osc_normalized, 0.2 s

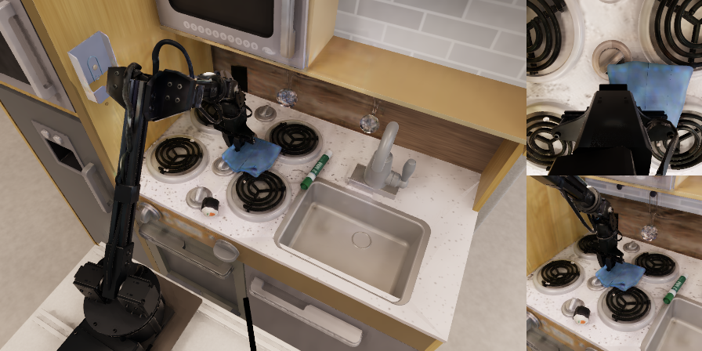R 405 83 13, 9 1 -100, 0 -100 -1, 9. Camera -88 -266 644, 55 31 -78, 49 -87 -1

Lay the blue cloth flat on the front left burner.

[-0.003, -0.007, 0.080, -0.007, -0.057, 0.008, 1.00]
